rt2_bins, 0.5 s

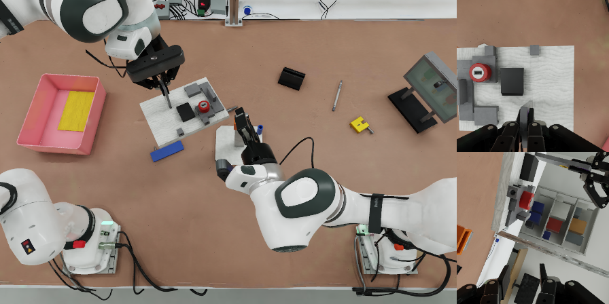R 248 -7 396, 95 24 -22, 12 38 92, 41. L 323 204 408, -16 -8 -98, -45 89 0, 8. Camera -96 30 1036, 36 0 -93, 0 -100 0

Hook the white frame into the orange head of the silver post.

0 102 165 107 163 136 160 138 128 128 128 128 128 128 255
